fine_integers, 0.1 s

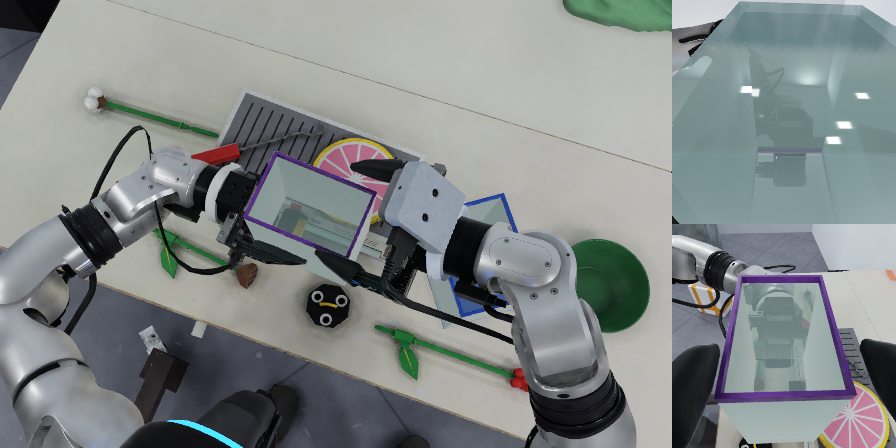R 278 34 296, -4 94 -33, 100 4 -1, 81. L 272 67 216, 5 -98 17, 100 5 -1, 68. Camera 135 -28 827, 24 11 -96, 44 -90 0
27840,3444,29552,-14202,-14733,-9976,8067,27208,6659,21604,10455,11103,-12555,6808

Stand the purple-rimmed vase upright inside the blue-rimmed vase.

27552,4829,29033,-14102,-14770,-9858,8166,27222,6670,21600,10437,11111,-12553,2784
